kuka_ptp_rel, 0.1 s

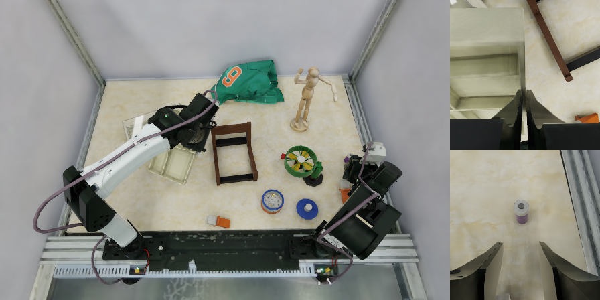R joints -46 73 17 26 -34 -18, 273 -458 56, 89 -11 -44, -13 -99 -2, 39. L joints -45 91 89 -59 -18 -17, 287 83 206, 53 -11 -84, -37 -92 -11, 4. Camera -165 -23 952, 50 2 -87, 0 -100 -3

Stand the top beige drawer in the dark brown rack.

R: GRIP(40.1)
L: PTP_REL {A1 -0.48, A2 -0.51, A3 -0.81, A4 4.13, A5 -2.50, A6 -4.62}
L: GRIP(0.0)
